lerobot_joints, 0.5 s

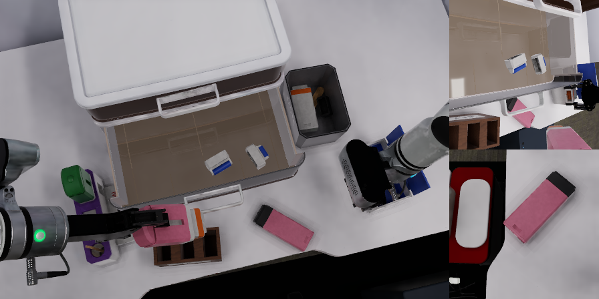R joints 30 79 -131 -80 73 67 -61, 277 -248 97, -4 17 -98, 100 5 -3, 44. L joints -23 -74 98 103 -103 -79 -30, 263 109 311, -1 -71 -71, -1 -71 71, 33. Camera 159 27 978, 27 -6 -96, -21 -98 0
{"right_j1.pos": 29.6, "right_j2.pos": 79.2, "right_j3.pos": -130.5, "right_j4.pos": -80.3, "right_j5.pos": 73.4, "right_j6.pos": 67.0, "right_j7.pos": -61.4, "right_grip.pos": 70, "left_j1.pos": -23.4, "left_j2.pos": -73.7, "left_j3.pos": 97.8, "left_j4.pos": 102.7, "left_j5.pos": -103.1, "left_j6.pos": -79.0, "left_j7.pos": -30.2, "left_grip.pos": 53}

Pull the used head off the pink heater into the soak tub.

{"right_j1.pos": 33.7, "right_j2.pos": 80.4, "right_j3.pos": -134.7, "right_j4.pos": -72.9, "right_j5.pos": 67.0, "right_j6.pos": 66.4, "right_j7.pos": -64.9, "right_grip.pos": 0, "left_j1.pos": -23.4, "left_j2.pos": -73.7, "left_j3.pos": 97.8, "left_j4.pos": 102.7, "left_j5.pos": -103.1, "left_j6.pos": -79.0, "left_j7.pos": -30.2, "left_grip.pos": 1}
